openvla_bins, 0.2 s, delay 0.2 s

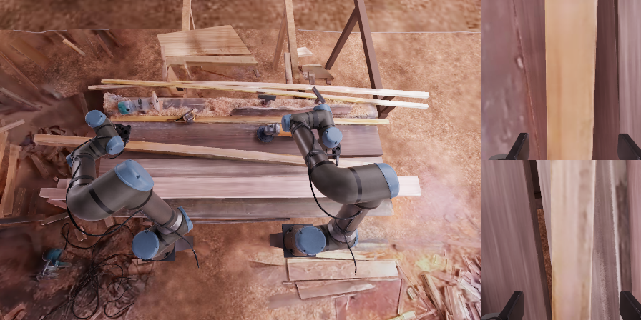R 369 -9 1343, -2 30 96, -9 95 -30, 87. L -620 -88 1368, -2 30 96, -8 95 -30, 81. Camera 1357, 2 -30 -95

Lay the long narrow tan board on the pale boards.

128 131 137 129 128 128 226 128 129 133 128 128 127 221
